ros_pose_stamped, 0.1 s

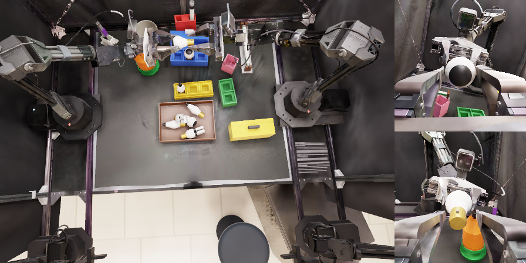R 177 -25 269, 0 100 0, 100 0 0, 40. L 175 25 269, 3 -99 14, -97 0 24, 42. Camera -287 -21 1020, 19 -1 -98, -6 -100 0
right_pose: {position: {x: 0.1770, y: -0.0251, z: 0.2694}, orientation: {x: -0.499, y: -0.501, z: -0.501, w: 0.499}}
right_gripper: {position: 0.0399}
left_pose: {position: {x: 0.1745, y: 0.0247, z: 0.2688}, orientation: {x: 0.523, y: -0.393, z: 0.474, w: 0.589}}
left_gripper: {position: 0.0424}

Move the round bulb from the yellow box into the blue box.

right_pose: {position: {x: 0.1769, y: -0.0380, z: 0.2692}, orientation: {x: -0.499, y: -0.501, z: -0.501, w: 0.498}}
right_gripper: {position: 0.0402}
left_pose: {position: {x: 0.1740, y: 0.0310, z: 0.2695}, orientation: {x: 0.525, y: -0.395, z: 0.473, w: 0.587}}
left_gripper: {position: 0.0000}
